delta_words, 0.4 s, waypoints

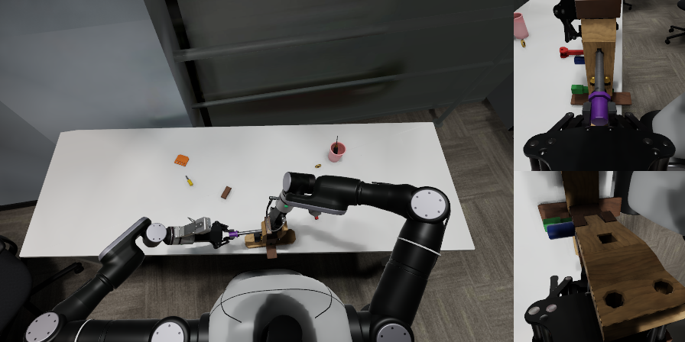R 27 990 255, -29 92 -26, 9 -25 -96, 20. L -111 991 228, 87 48 12, 12 3 -99, 17. Camera 1159, -2 90 43, 100 2 0

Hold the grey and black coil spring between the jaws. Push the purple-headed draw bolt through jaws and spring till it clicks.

R down 2 near 10 tipaway 0 close 20 L tipaway 0 close 17
